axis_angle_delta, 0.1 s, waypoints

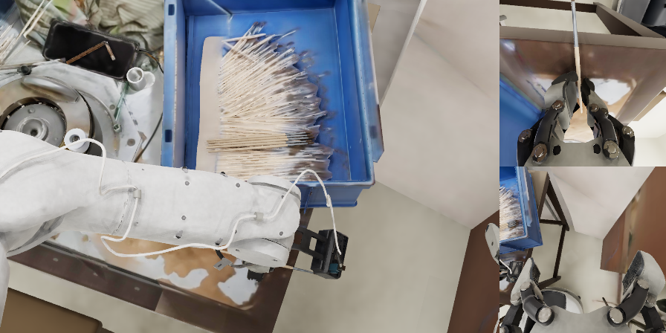R 455 -249 290, 79 11 -60, 14 -99 1, 120. L 374 70 11, 0 0 -100, -100 -10 0, 3. Camera 179 22 1008, 32 11 -94, 33 -95 0

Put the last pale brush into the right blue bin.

left position: -0.1 0.2 0.3; rotation: 0.58 0.48 0.66 0.4; gripper: 0.0
